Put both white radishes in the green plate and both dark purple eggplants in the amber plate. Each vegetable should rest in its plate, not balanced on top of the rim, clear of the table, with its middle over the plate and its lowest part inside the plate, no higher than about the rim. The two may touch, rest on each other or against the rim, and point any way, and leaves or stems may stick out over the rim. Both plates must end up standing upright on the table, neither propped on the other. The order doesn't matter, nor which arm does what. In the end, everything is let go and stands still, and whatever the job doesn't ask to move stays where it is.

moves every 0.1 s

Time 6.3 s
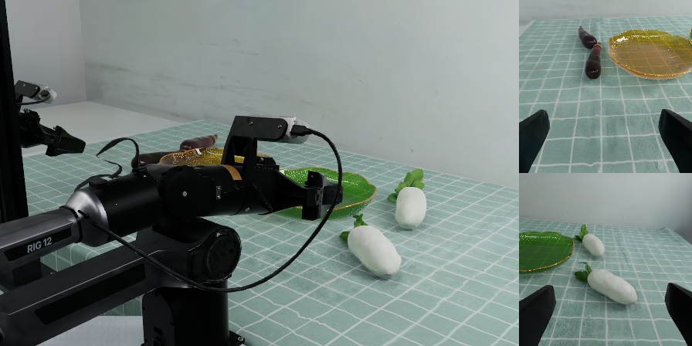C517 R517560445571521568570490430103 L408570547565540564570502428103

R501500500497500502500 L500499499498501502500
R501500501493500504500 L501499499496501505500
R504498504485499510500 L503496499492502510500
R507494507479499514500 L506492499488503514500
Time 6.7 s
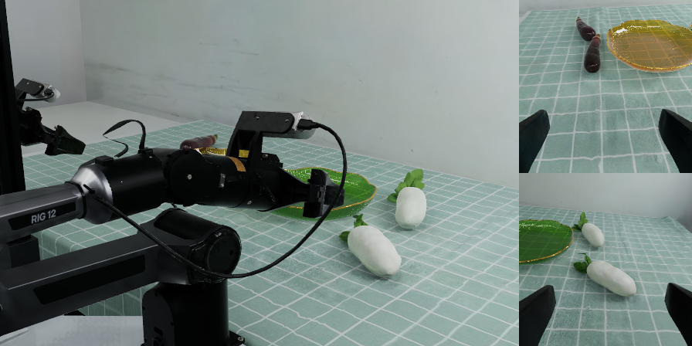C517 R517561445569533565571489431103 L408570547563549561569503427103

R512492513474497517494 L509490503486502517494
R515492518472496519494 L510490507484500518494
R520495525472494519495 L512490513484499517495
R524496530474493520500 L514491516484500516500
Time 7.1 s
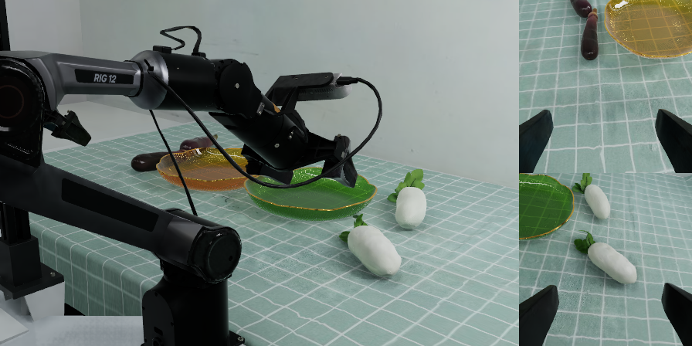C517 R522559451555566552577484438097 L411567549550570551568505426096

R530499537476491519500 L519493521483500514500
R535501542478491519500 L522494524482500512500
R541505548480489517494 L524497529482500511495
R545508553483489516494 L526500533482500510495
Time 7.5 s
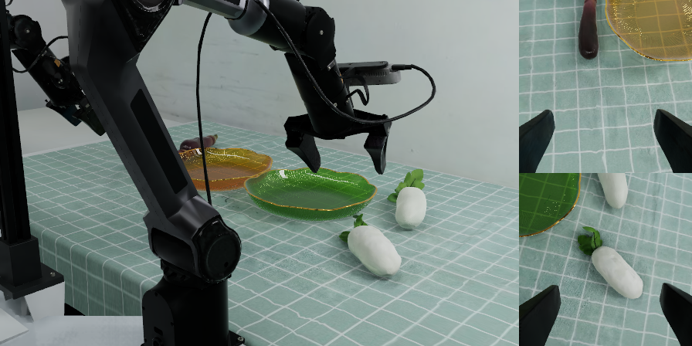C517 R535560466532587536586489451092 L418565558538585536567501426092

R548514557486488515495 L528504538483501508495
R551515559489488513500 L529507542483501506500
R550517558492488510500 L528511546484501504500
R549519555495488508500 L528513548485501503500
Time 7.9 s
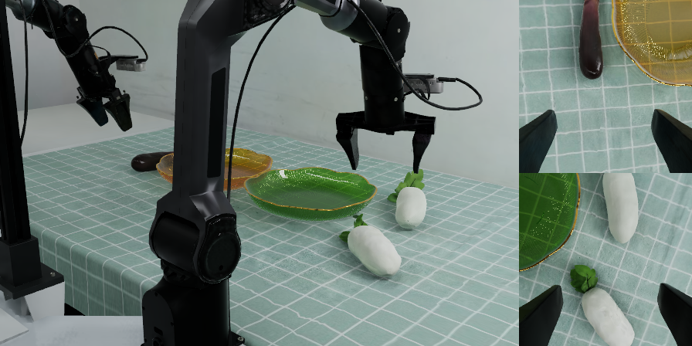C517 R552566486515595528593497464089 L427569572531593519567493426089

R541517546498490505500 L524513543488501501500
R534514538499491504500 L521511537491501500500
R522509525500494502500 L514508526494500499500
R515505516500496501495 L510505517495500499500
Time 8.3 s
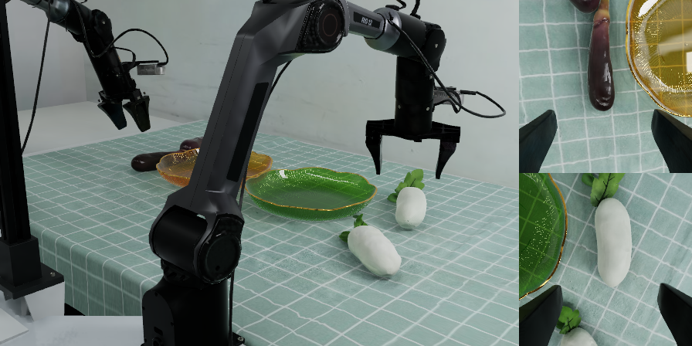C517 R563572498508596528596500472088 L433573584530595510566487426089

R507501507500498501495 L506503508497500499500
R504499503 L504501503
R502498500 L502500501
R501498500 L502499501
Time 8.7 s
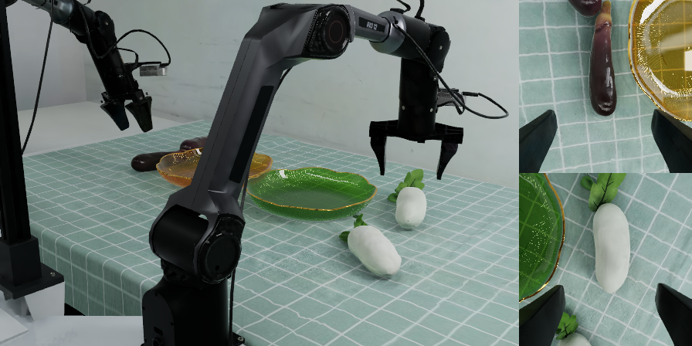C517 R564573500507596528596501473085 L434573586530595509566486426089

R501498500 L502499500
R501498500 L502500500
hold
hold
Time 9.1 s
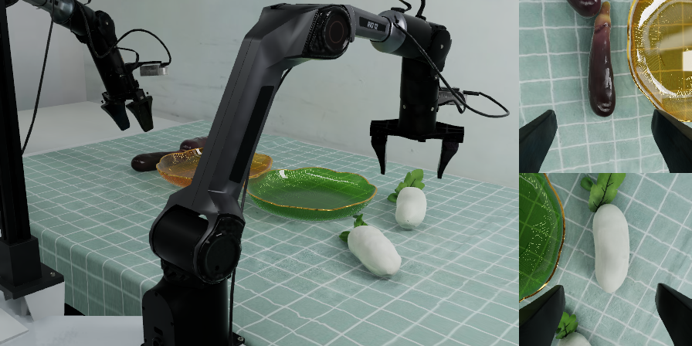C517 R564572500507596528596501473085 L434573586530595508566485426089

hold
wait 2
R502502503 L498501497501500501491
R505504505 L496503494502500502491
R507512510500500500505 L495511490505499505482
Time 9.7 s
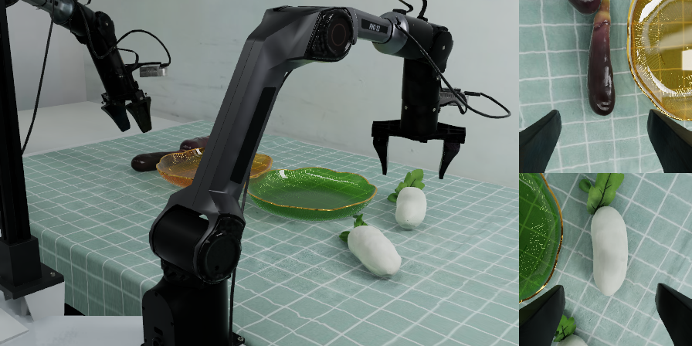C517 R565573501507596528596501473086 L434574585530595508566485427077

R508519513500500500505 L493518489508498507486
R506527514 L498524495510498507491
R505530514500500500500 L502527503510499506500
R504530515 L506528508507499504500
